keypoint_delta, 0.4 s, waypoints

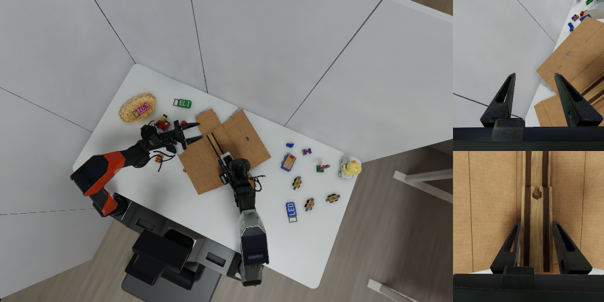R 5 1065 154, -30 80 53, 87 1 49, 41. L -109 915 271, 96 8 28, 14 73 -66, 52. Camera 1103, 0 98 20, 100 0 0

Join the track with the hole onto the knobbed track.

R499504501510500504490500493 L500500500500503497499497503
